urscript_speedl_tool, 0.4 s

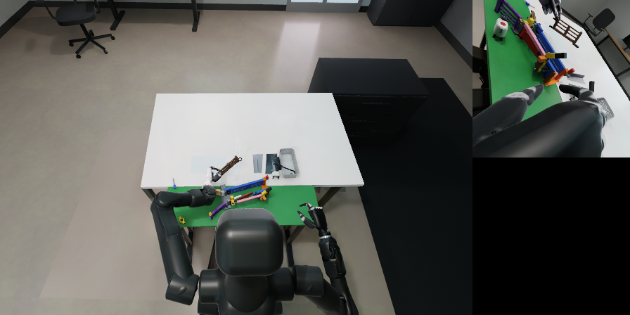R 311 1077 427, -73 37 58, 29 -60 74, 21, tips 2 92 166, 2 133 185, -10 96 122, -27 101 119, -48 106 117. L -82 1135 669, 69 47 55, -64 5 76, 11, tips -4 107 162, -3 141 170, 7 110 114, 24 113 115, 42 111 114. Camera 1249, 1 83 56, 100 -1 0

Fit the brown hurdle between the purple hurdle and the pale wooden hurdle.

speedl(in_tool([0.105, -0.029, 0.150, 0.11, 0.77, 0.53]), a=5) # right
rq_move(184) # right
set_thumb([0.000, 0.000, 0.000]) # right
set_index([0.000, 0.000, 0.000]) # right
set_middle([0.000, 0.000, 0.000]) # right
set_ring([0.000, 0.000, 0.000]) # right
set_little([0.000, 0.000, 0.000]) # right
speedl(in_tool([-0.064, -0.162, -0.061, 0.74, -0.52, 0.24]), a=5) # left
rq_move(255) # left
set_thumb([0.000, 0.000, 0.000]) # left
set_index([0.000, 0.000, 0.000]) # left
set_middle([0.000, 0.000, 0.000]) # left
set_ring([0.000, 0.000, 0.000]) # left
set_little([0.000, 0.000, 0.000]) # left
